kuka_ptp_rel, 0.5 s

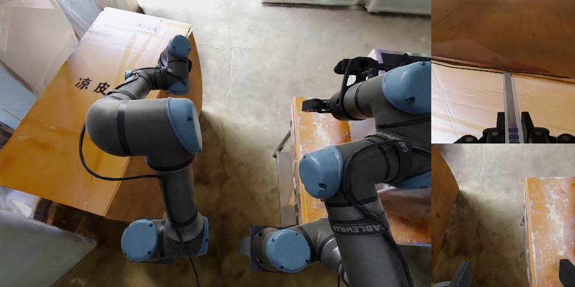R joints -72 -55 -111 -79 82 16, 376 -286 521, 47 -2 -88, -1 -100 1, 88. L joints -82 -119 -96 -29 114 110, 718 296 244, 32 43 -84, -95 19 -27, 20. Camera 10 6 1052, 41 1 -91, 7 -100 2

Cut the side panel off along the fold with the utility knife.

L: PTP_REL {A1 2.58, A2 9.55, A3 -12.50, A4 -0.22, A5 0.75, A6 3.59}
L: GRIP(0.4)
